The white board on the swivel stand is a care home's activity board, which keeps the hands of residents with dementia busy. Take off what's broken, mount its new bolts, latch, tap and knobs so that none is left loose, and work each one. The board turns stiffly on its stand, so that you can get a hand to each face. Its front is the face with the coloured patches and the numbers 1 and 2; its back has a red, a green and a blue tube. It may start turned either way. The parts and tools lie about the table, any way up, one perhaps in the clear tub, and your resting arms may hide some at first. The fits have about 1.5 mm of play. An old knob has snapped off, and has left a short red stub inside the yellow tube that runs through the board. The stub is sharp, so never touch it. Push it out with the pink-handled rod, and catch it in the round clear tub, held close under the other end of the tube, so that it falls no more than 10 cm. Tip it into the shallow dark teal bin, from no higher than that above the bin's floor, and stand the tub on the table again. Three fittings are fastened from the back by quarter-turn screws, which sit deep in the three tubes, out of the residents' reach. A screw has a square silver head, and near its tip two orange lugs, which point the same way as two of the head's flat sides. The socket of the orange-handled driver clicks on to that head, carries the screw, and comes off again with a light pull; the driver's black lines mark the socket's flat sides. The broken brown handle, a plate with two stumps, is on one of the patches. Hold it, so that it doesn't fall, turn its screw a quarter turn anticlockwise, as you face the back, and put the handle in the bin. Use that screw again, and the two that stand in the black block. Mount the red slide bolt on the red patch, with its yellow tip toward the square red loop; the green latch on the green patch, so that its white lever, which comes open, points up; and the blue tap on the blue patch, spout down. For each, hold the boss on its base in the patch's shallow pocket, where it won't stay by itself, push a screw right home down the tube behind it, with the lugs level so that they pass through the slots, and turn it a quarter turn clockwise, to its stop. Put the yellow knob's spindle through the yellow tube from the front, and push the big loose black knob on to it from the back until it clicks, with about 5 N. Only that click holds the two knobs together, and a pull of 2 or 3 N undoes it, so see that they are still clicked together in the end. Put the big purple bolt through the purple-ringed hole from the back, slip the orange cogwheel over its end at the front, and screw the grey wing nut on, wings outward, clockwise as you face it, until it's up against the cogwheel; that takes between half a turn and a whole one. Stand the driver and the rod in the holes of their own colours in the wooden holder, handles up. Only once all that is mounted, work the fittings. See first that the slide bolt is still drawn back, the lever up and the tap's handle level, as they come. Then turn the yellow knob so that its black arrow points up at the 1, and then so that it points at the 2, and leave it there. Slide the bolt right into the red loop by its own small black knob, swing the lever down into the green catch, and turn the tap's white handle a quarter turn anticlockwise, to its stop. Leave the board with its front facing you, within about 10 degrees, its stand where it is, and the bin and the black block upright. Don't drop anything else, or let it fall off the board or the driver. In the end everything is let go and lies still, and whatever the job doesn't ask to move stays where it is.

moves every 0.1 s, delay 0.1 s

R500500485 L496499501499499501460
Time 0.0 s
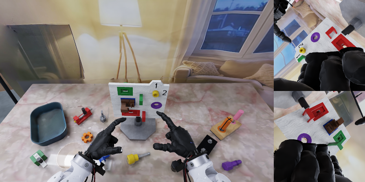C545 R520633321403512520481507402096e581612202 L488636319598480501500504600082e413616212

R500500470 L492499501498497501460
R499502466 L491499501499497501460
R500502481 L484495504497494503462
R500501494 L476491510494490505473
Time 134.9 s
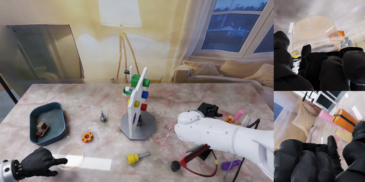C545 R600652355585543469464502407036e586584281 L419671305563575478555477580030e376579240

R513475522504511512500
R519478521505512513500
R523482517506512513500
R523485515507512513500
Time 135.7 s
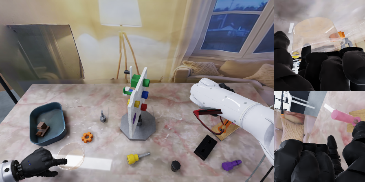C545 R615642368550577459437500422036e587577283 L418671305562575478555477580030e376579240

R516499503506507507500
R513501501505506506500
R511501500505505505500
R510502500504504504500
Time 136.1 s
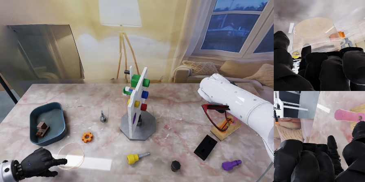C545 R619643368540583462431500427036e588577283 L418671305562575478555477580030e376579240

R509502500504504504500
R506501500502503503500
R507501499502503502500
R507502499503503503500
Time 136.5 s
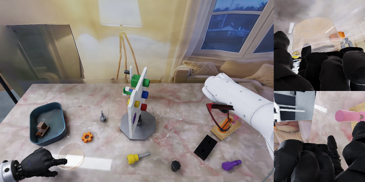C545 R621643368536586463429500430036e589577282 L418671305562575478555477580030e376579240

R505501500502502502500
R504500499
hold
hold
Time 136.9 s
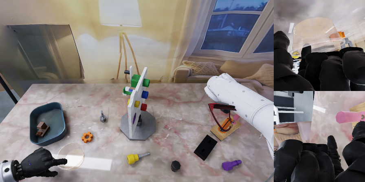C545 R623644368534587464428500431036e589577282 L418671305562575478555477580030e376579240

hold
R502502499500500500505 L500500500500500500468
R503506497500500500505 L500500500500500500468
R506512493 L500500500500500500494
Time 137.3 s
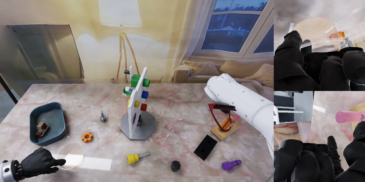C545 R623645367534587464428500431040e589578281 L418671305562575478555477580001e376579240

R509516491
R507512493
R506511494
R506510495
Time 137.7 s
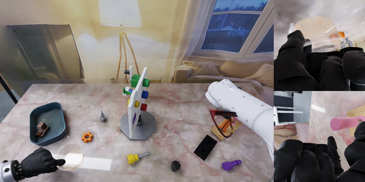C545 R625650366534587464428500430040e590580280 L418671305562575478555477580001e376579240

R507511493
R506509495
R505507496
R504506496
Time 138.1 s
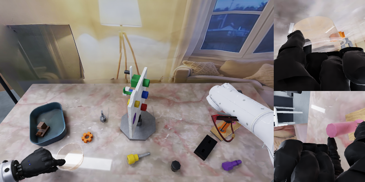C545 R627654363534587464428500431040e590581279 L418671305562575478555477580001e376579240

R503507497
R503505497
R503504497
R501504498
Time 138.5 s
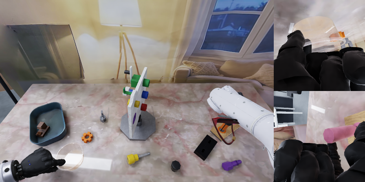C545 R628655363534587464428500431040e590582279 L418671305562575478555477580001e376579240

R502503499
R502501499
hold
hold
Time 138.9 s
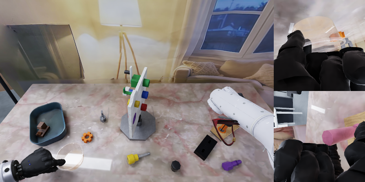C545 R628656362534587464428500431040e590582279 L418671305562575478555477580001e376579240

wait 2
R500500500500500500460
R500500500500500500460
R500500500500500500486
R500500500500500500486
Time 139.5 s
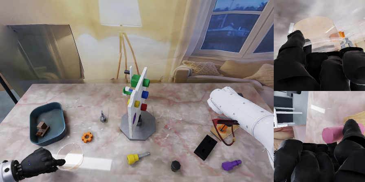C545 R628656362534587464428500431018e590582279 L418671305562575478555477580001e376578240

R500500500500500500486
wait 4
R500498500 L500496500
R500496500 L500492500
R500491500 L503484502
R500486500 L506478504
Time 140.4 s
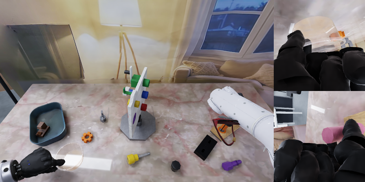C545 R628655362534587464428499431018e591581278 L418669304562575478555478580001e375576239

R500481501 L514471511501501499500
R500478501 L520468516500502499500
R496479501501499501490 L525469520
R492481500502499503490 L526473521502502498500
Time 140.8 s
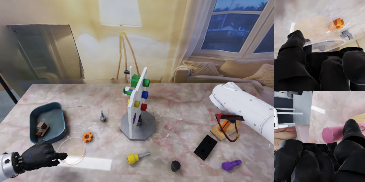C545 R627648362534587464428499431018e595578277 L425658309562575476556479580001e373571239

R491483500502499504490 L525477519502502498500
R485484499502499506490 L525478520
R478485497502499508490 L527478520501501499500
R476485497503499509490 L528478520
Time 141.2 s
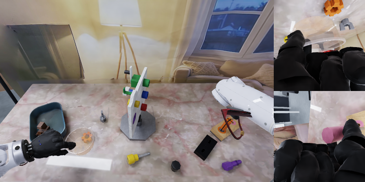C545 R620641360525591466429494430018e601575273 L435650317562575476557478579001e373571241

R473486497504499510490 L527477520501502498500
R469487495504499512490 L528477520501502498500
R468489495504499512490 L527477520
R469490494504499512490 L527477520501502499500
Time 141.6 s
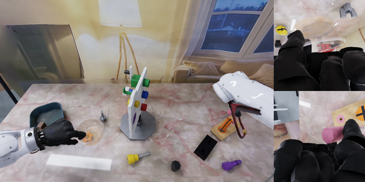C545 R608637358510595472431486429018e605573269 L445643324562574474559478578001e375573244

R467490494504499512490 L527477520
R469489494504499512490 L527477521501502498500
R468489494504499512490 L527477520501502498500
R468489494504499512490e505504490 L527477521
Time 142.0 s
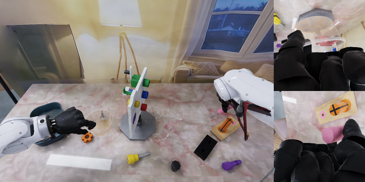C545 R597634356495597476434479428018e607573265 L454636331562573473560478577001e377575248

R468490495504498511490e504505491 L526477520502501499500
R468491493504499512490 L524478517501502499500
R467490493504499513490 L522480516
R470490494504499512490 L519483515501501499500e509510511
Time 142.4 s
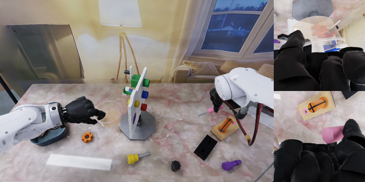C545 R583630353478596481440471426018e609574262 L464629338562573472561478576001e379578253

R470490495504499512490 L513487511e507509508
R467490494504499512490 L509491508
R469490494504499511490 L507494505
R469490493504499512490 L505495504
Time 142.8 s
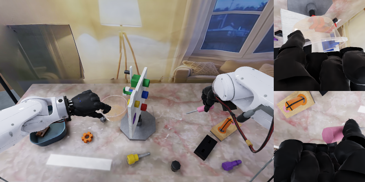C545 R570626351462591486446466423018e611574259 L468626341562573472561477576001e382580256

R468490493504499513490 L502496503
R470491494503499511490 L500498502
R470491493503499512490
R467490493504499514490 L500498501
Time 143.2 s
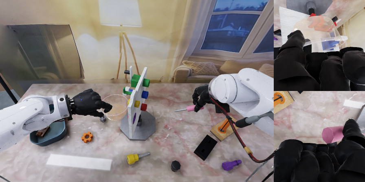C545 R556621348444582490455460421018e611576256 L468625341562573472561477576001e382581256

R473492493503499511490
R474493492501500513490e498513492
R471492490501501517490e498515489
R471493488500502519490
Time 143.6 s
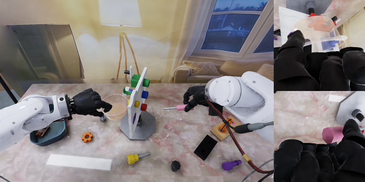C545 R546618345430571492462454420018e611580253 L468625341562573472561477576000e382581257

R476495487499502518490
R487498492499501511490
R489499493499501509490
R486497493499501511490
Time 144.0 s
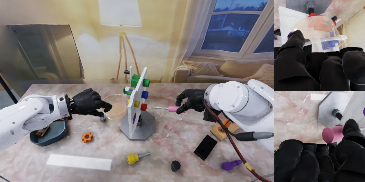C545 R538617341417555493471445421018e611584248 L468625341562573472561477576000e382581257

R485497492499501511490
R492498495499501507490
R493499496500500506490
R492498496500500506490
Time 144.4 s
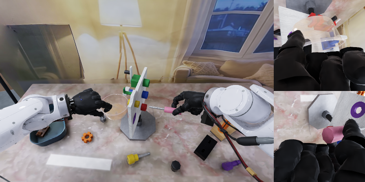C545 R535616339411546493476442422018e611586246 L468625341562573472561477575000e382581257

R492499495499501506490
R493498496499501506490
R494499497500500505490
R494498497500500504490
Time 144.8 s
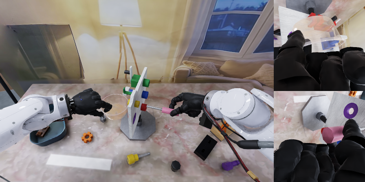C545 R532615337408539493480440423018e611587244 L468625341562573472561477575000e382581257

R493498497500501505490
R495498498500501503490
R498500499
hold
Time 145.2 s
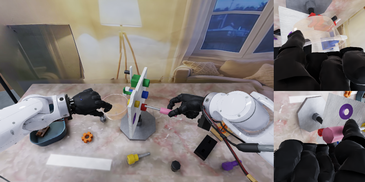C545 R531615336407536494481439423018e610589243 L468625341562573472561477575000e382581257

hold
R497499502497499501490 L503499499501501500500
R494499503495498501490 L506498498
R494498504495499500490 L507498498
R494498504495499500490 L507498498
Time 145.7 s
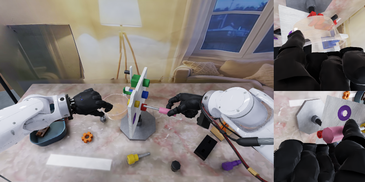C545 R529615337407535491483434427018e609589246 L470624341562573472562476575000e382581257

R494498505495499500490 L508498498500501501500
R494499505495499500490 L508498498
R496499503 L505498499
R498500502 L502500499
